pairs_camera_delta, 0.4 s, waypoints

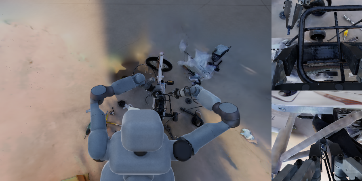R 308 38 1407, -58 12 81, -6 98 -18, 11. L 231 58 1331, 70 49 53, -7 77 -63, 67. Camera 1565, 1 -51 -86

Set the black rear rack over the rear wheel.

R: position x=-2 y=+3 z=+11 rotation rx=-0.4 ry=-0.2 rz=+0.5 grip=-11 | L: position x=-1 y=-1 z=+0 rotation rx=+0.2 ry=+0.5 rz=-0.4 grip=-40
